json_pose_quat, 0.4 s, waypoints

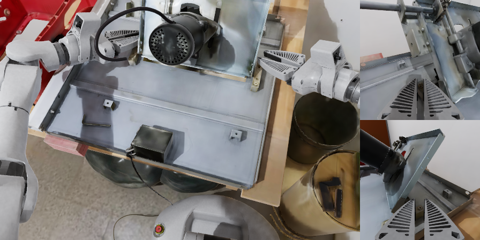R 746 -67 190, 56 75 -36, 80 -60 -1, 21. L 797 316 181, 69 -57 -45, -64 -77 0, 14. Camera 230 29 827, 42 15 -90, 17 -98 -9
{"right": {"position": [0.746, -0.067, 0.190], "rotation": [0.256, -0.738, -0.367, -0.504], "gripper": 0.021}, "left": {"position": [0.797, 0.316, 0.181], "rotation": [0.179, 0.801, -0.288, 0.493], "gripper": 0.014}}

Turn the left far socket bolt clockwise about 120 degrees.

{"right": {"gripper": 0.022}, "left": {"position": [0.796, 0.316, 0.183], "rotation": [0.150, 0.817, -0.245, 0.501]}}
